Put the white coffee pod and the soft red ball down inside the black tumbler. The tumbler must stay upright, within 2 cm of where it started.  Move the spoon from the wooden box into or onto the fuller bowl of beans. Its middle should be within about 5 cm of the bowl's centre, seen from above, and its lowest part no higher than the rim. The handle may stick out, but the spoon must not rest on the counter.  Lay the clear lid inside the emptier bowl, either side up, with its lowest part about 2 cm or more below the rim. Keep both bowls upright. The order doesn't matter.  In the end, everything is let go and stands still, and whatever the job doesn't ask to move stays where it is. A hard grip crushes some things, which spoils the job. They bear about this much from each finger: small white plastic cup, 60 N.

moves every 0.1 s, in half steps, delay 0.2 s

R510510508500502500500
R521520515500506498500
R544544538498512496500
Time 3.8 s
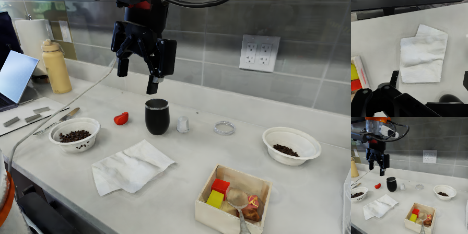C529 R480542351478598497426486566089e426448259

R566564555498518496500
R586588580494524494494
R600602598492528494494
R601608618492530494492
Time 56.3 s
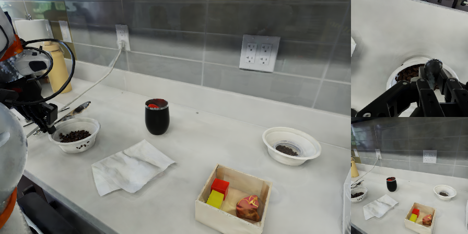C529 R411583376507598520406500533020e420446274

R504500498
R504498498
R504498498
R504498498
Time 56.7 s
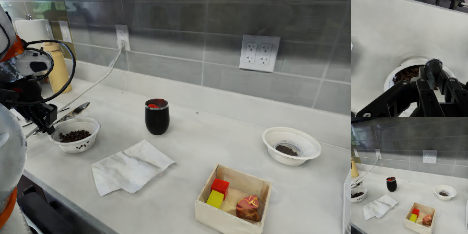C529 R411583376506598519405500532020e420446276

R504498498
R504498498
R504498498
R504498498
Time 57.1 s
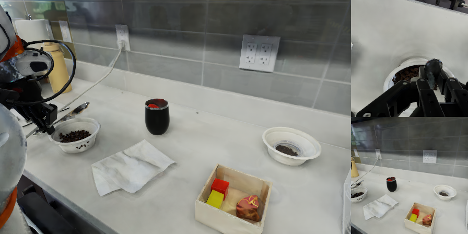C529 R411583376506598519405500532020e420446275

R504498498
R504498498
R504500498
R504500496
R504502496
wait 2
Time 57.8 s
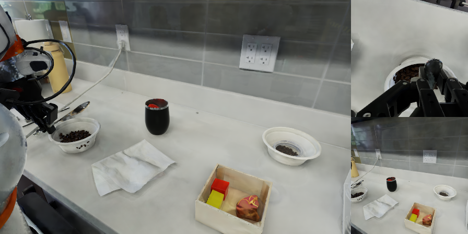C529 R411583376507598520405500532020e420446275

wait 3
R498516498
R498530496
R500548498
R500562500
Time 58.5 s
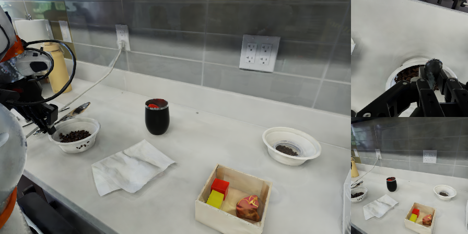C529 R411584376508598520405501531020e420446276

R498560502
R492552504498504506490
R486534505498504508490
R484520507498504508490
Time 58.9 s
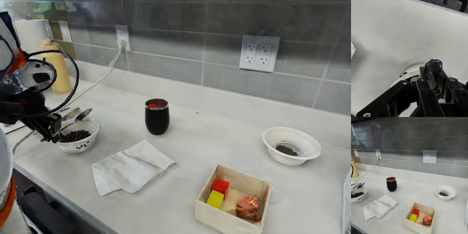C529 R413591375509597520405503530020e419446282

R484510507500504506519
R486506507500504504519
R486504509502504504519
R488502509502504504511
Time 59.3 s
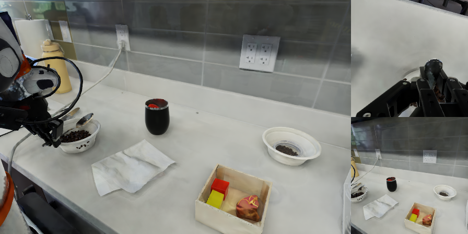C529 R413593374508598519405502530027e421445287

R490502506
R492502504
R494502504
R496500504
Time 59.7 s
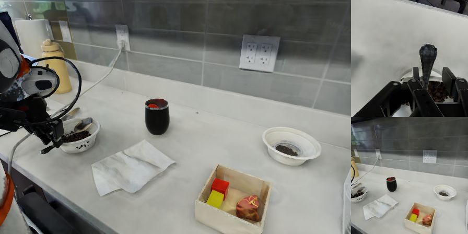C529 R412593375507598520405500532038e421445288

R498500504
hold
hold
hold
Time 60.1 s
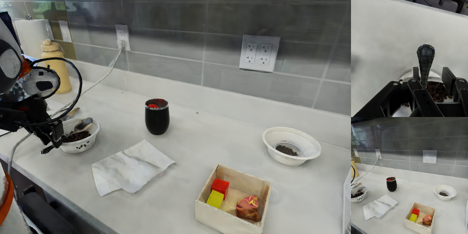C529 R411593376506598520405499532038e422445290

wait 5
R502486500
R502476500
R500444494500500498522
R499418486498500498522
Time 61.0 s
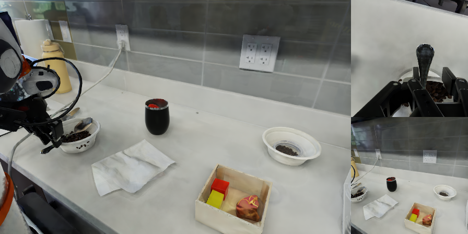C529 R411593376506598521405499532038e422445287

R497402482498498498540
R493396482500496498532
R495414480502494498531
R495434480500494500522
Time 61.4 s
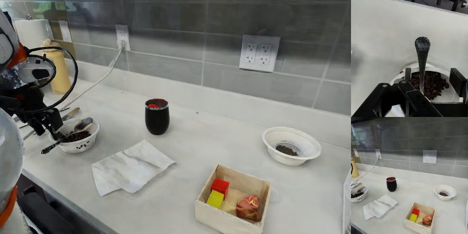C529 R411583375507598519406500534067e421446276

R497460480500496502514
R499478482498496502505
R499490482496496504500
R499496482494496504500
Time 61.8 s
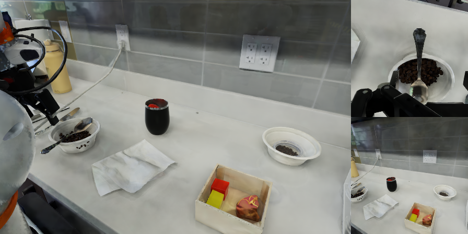C529 R411575375509597522406501534089e420448264

R499498482494496504500
R497498482494496504500
R497498486496496504500
R498498490
